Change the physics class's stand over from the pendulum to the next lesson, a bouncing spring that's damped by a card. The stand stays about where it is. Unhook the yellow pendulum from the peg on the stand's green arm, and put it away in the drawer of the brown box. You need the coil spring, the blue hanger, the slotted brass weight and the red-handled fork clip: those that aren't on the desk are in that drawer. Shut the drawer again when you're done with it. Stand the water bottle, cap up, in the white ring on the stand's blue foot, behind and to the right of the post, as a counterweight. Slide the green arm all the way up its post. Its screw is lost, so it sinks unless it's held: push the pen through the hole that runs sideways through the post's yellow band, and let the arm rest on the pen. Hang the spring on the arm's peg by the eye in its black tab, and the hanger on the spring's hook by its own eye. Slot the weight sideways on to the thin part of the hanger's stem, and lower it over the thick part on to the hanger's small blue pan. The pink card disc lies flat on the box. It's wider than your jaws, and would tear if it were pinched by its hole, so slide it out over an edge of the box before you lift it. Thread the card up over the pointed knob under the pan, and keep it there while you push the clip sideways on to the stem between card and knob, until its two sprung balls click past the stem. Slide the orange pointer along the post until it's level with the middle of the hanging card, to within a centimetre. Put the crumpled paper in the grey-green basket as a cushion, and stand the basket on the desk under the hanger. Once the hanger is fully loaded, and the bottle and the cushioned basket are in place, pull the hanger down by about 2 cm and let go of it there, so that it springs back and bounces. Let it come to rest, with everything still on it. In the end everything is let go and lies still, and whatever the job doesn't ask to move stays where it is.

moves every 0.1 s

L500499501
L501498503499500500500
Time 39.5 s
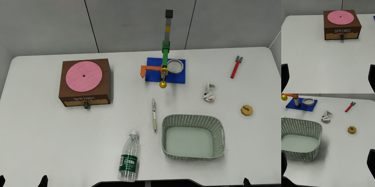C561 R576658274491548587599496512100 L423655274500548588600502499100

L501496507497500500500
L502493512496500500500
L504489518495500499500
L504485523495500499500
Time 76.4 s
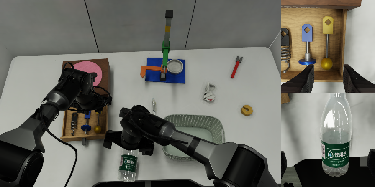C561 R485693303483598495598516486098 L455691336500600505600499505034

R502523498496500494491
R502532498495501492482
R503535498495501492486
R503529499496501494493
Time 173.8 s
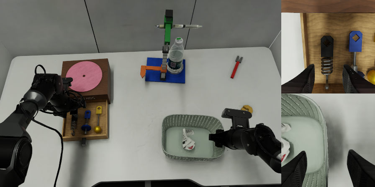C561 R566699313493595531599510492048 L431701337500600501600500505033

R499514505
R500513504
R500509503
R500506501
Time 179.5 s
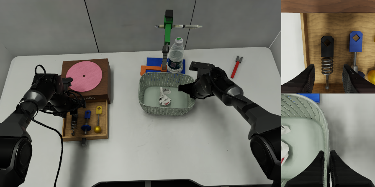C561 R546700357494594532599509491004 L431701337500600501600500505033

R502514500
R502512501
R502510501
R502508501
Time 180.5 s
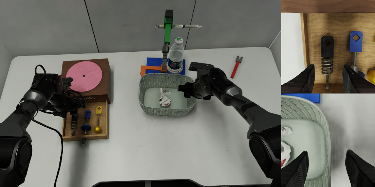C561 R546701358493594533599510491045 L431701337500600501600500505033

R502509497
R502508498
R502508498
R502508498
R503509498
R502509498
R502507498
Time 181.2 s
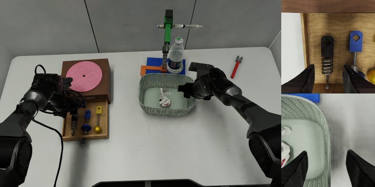C561 R546701358494594532599510491045 L431701337500600501600500505033

R502506498
R502506498
R502506498
R502506498
R502506498
R501504498
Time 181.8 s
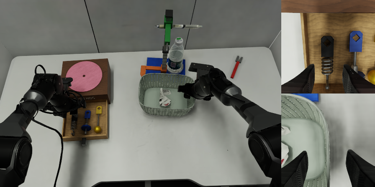C561 R546702358494595532599509491045 L431701337500600501600500505033

R501503498
R501503498
R501503498
R501503498
R501502498
R501502499
R500502499
R500502498
R500502499
R500502499
R500502499
R500501499
R500501499
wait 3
R500501499500500500460
R500501499500500500460
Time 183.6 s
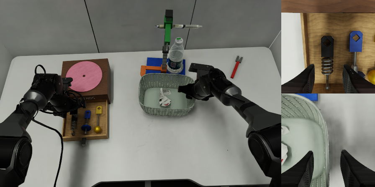C561 R546703357494595531599509491021 L431701337500600501600500505033

R500501499500500500470
R500500500500500500490
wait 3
R501499498
R503498497
R504499496
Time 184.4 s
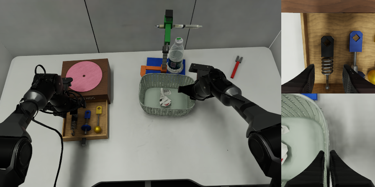C561 R546703357494595531599509491004 L431701337500600501600500505033

R505501495
R504501496
R503500497
R502500497
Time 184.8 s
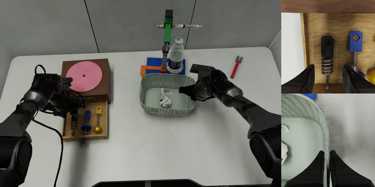C561 R547703357494595531599510490004 L431701337500600501600500505033

R502500497
R502500497500499499540
R502500497500499499540
R502499498500499499531
R501497501501499500511
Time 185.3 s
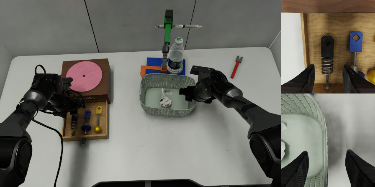C561 R547704355494595530599509490044 L431701337500600501600500505033

R501496502
R501496502
R500496501
R500496501
R500496501
R500496501
R500496501
R500496501
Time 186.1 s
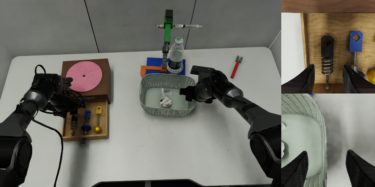C561 R547704355494595530599509491045 L431701337500600501600500505033

R500497501
R500497501
R500497501
R500497502
R499497502
R499497502
R499497502
R499497501
R499497501
R500484497 L499512503
R501472492 L498524506
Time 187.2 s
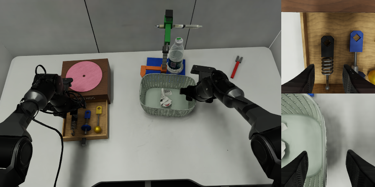C561 R548701355494595531599509491045 L431703337500600500600500505033

R501462486502502503500 L498529507501501500500
R501459482503504506500 L499529507
R500464482503504507500 L499524505
R500469483504506511500 L499520502
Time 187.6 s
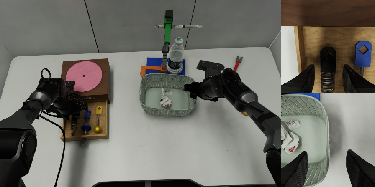C561 R548688351489593536598516488045 L431711339500600500600500505033

R499471483506508514505 L499518501
R498472484508510517507 L500515500
R497470486510511519500 L500513500
R497470488511511519500 L500509499
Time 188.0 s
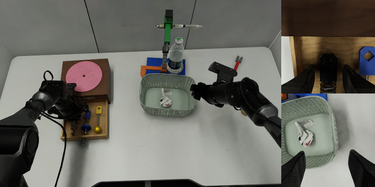C561 R548679344477586545591535480051 L431715340500600501600500505033

R497470488511510519500 L500506498
R497470488511510518500 L500504498
R497470488511511518500 L500504498
R497469489511511519506 L500503498500500500492
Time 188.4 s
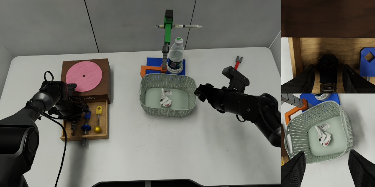C561 R547670339466575557579556474053 L431715340500600501600500505031

R497469489510511519506 L500503498500500500492
R498469489511511519505 L500503498500500500485
R498469488511511518500 L500503498500501500485
R499470488511511518500 L500503498500501500487
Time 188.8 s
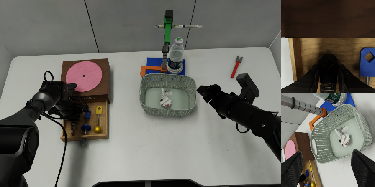C561 R547660335460560569562574472058 L431715340500600501600500505022

R499469488510511518500 L500503498500500500492
R498469488510510518500 L500503498500500500492
R497469487510510518500 L500503499500500500492
R497471487510509517500 L500503499
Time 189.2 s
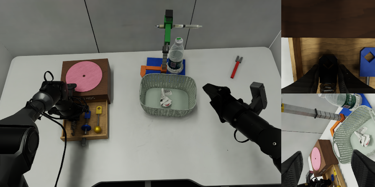C561 R547651330458543580541587475058 L431715340500600501600500505021

R498473488509509516500 L500503498
R498480491507507512500 L500503498
R499485494505505509500 L500503499
R499491497503503506500 L499490497
